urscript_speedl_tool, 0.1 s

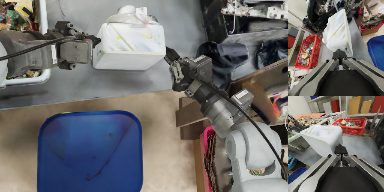R 182 732 266, -52 36 78, 85 13 51, 0. L 33 713 264, 62 68 40, 9 44 -89, 0. Camera 849, 18 96 20, 98 -19 0

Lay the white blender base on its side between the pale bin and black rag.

speedl(in_tool([-0.003, 0.021, 0.020, 0.00, 0.00, 0.00]), a=5) # right
rq_move(255) # right
speedl(in_tool([-0.023, -0.022, 0.012, -0.02, -0.02, -0.02]), a=5) # left
rq_move(255) # left
